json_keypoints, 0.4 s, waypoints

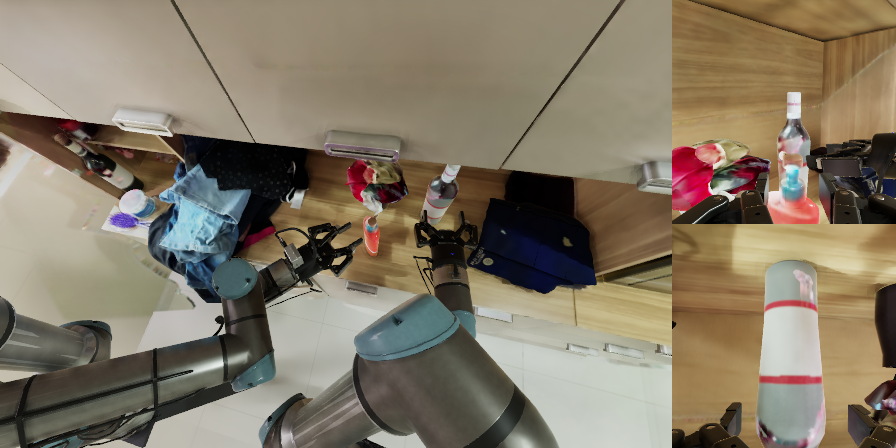R 665 -442 162, 97 13 -21, -14 99 0, 87. L 540 -229 221, 70 -70 -11, -70 -71 0, 46. Camera 306 -318 876, 35 19 -92, 22 -97 -12
{"right": {"points": [548.3, -458.3, 187.6, 671.8, -495.5, 162.3, 657.3, -389.4, 162.5]}, "left": {"points": [455.6, -144.6, 233.8, 517.0, -252.0, 220.6, 563.3, -205.4, 220.4]}}

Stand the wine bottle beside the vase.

{"right": {"points": [548.5, -455.9, 188.1, 671.5, -495.1, 163.1, 658.4, -388.3, 163.1]}, "left": {"points": [452.3, -143.9, 240.7, 514.8, -250.5, 227.5, 560.3, -203.9, 227.3]}}
